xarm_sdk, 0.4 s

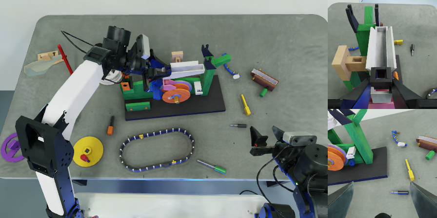R 241 -267 202, 86 24 -44, 12 -95 -28, 69. L 427 14 218, 12 -86 -50, -99 -13 -2, 24. Camera -2 7 851, 43 2 -90, 2 -100 -1
right.set_servo_cartesian([240.6, -266.6, 201.8, -147.5, -58.3, -21.0])
right.set_gripper_position(668)
left.set_servo_cartesian([427.4, 14.2, 218.0, -177.9, -60.2, -84.5])
left.set_gripper_position(231)

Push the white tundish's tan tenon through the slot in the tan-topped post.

right.set_servo_cartesian([240.7, -266.4, 201.8, -147.5, -58.3, -20.9])
right.set_gripper_position(671)
left.set_servo_cartesian([437.9, 17.4, 218.9, -177.3, -60.3, -84.5])
left.set_gripper_position(0)
